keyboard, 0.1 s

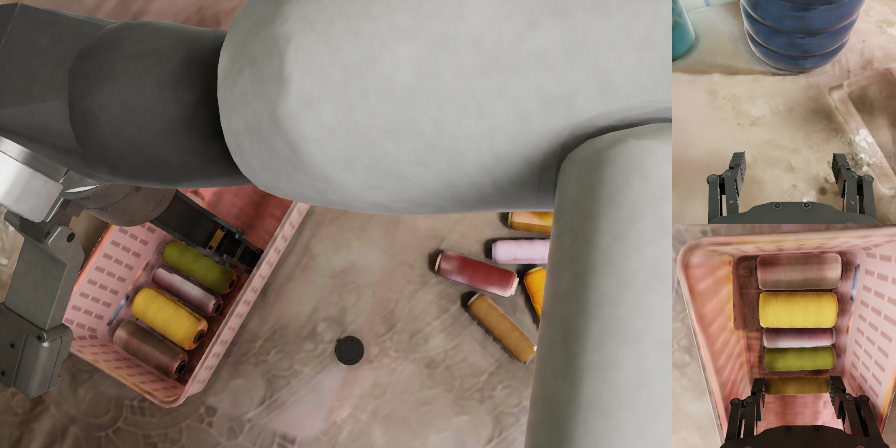R -227 662 153, 1 100 0, -87 0 50, 55. L -587 452 197, 45 60 67, 84 -1 -55, 72. Camera 692, -19 95 23, 98 20 0

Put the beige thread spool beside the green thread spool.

R> a1 f1 s2 x5
